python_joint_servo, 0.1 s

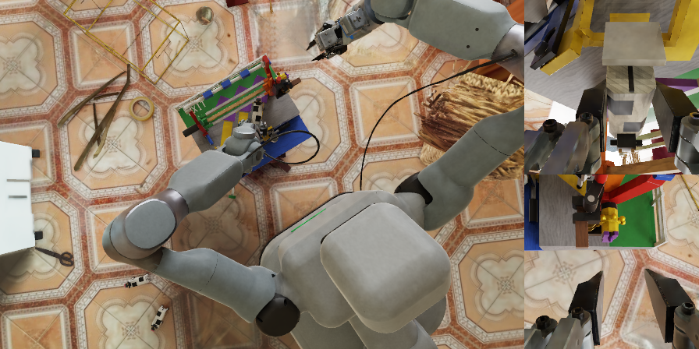R joints 93 45 -143 99 69 4 -49, 479 -255 542, 21 45 -87, 98 -6 21, 32. L joints 124 70 -73 -116 43 -11 26, 434 -28 386, 32 -34 -88, 66 75 -5, 30. Camera 223 91 1533, 4 -3 -100, -56 -83 0
right.servo_j([1.618, 0.779, -2.504, 1.732, 1.197, 0.078, -0.855])
right.gripper.move(0.032)
left.servo_j([2.156, 1.214, -1.267, -2.020, 0.743, -0.194, 0.448])
left.gripper.move(0.030)

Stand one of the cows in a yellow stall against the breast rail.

right.gripper.move(0.033)
left.servo_j([2.173, 1.220, -1.265, -1.978, 0.725, -0.231, 0.419])
left.gripper.move(0.000)
